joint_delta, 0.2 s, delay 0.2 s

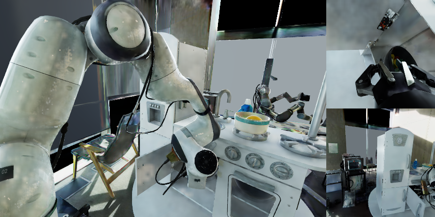R joints -19 22 -9 -131 106 136 -9, 572 -177 245, 73 33 -59, 67 -51 54, 55. Camera -84 -362 699, 85 46 -24, 48 -87 3

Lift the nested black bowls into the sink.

R505503493503499499501501
